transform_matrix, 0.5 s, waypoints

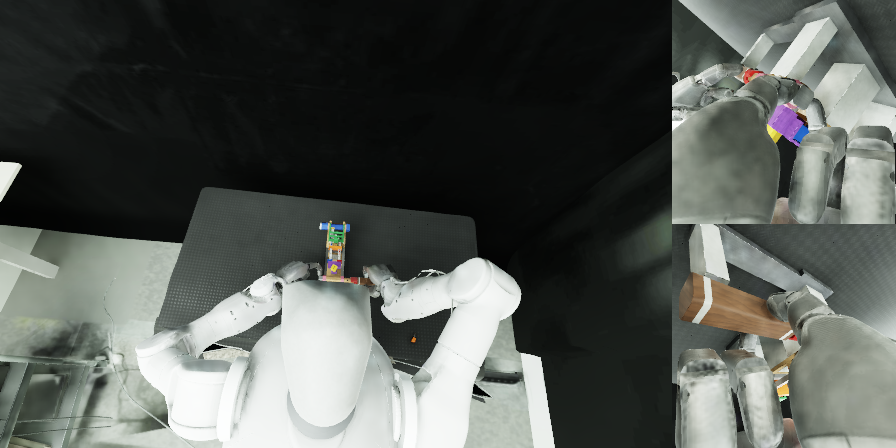R 376 -114 93, 2 24 -97, -100 4 -1, 20, tips -41 -83 194, -38 -110 194, -21 -77 97, -3 -80 91, 17 -87 79. L 372 53 92, 2 -71 -70, 100 7 -5, 15, tips -41 89 191, -40 110 192, -20 80 100, 0 82 92, 19 85 84. Camera 52 -12 1242, 43 2 -90, 10 -99 2
right matrix: -0.034 -0.999 0.016 0.376 -0.970 0.037 0.242 -0.114 -0.242 -0.007 -0.970 0.093; gripper: 0.020; thumb: -0.041 -0.083 0.194; index: -0.038 -0.110 0.194; middle: -0.021 -0.077 0.097; ring: -0.003 -0.080 0.091; little: 0.017 -0.087 0.079
left matrix: -0.087 0.996 0.019 0.372 0.700 0.074 -0.710 0.053 -0.708 -0.048 -0.704 0.092; gripper: 0.015; thumb: -0.041 0.089 0.191; index: -0.040 0.110 0.192; middle: -0.020 0.080 0.100; ring: 0.000 0.082 0.092; little: 0.019 0.085 0.084

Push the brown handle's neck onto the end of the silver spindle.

right matrix: -0.031 -0.999 0.017 0.376 -0.969 0.034 0.245 -0.111 -0.246 -0.009 -0.969 0.093; gripper: 0.000; thumb: -0.041 -0.082 0.195; index: -0.038 -0.109 0.194
left matrix: -0.088 0.996 0.022 0.373 0.702 0.078 -0.708 0.053 -0.707 -0.047 -0.706 0.092; gripper: 0.000
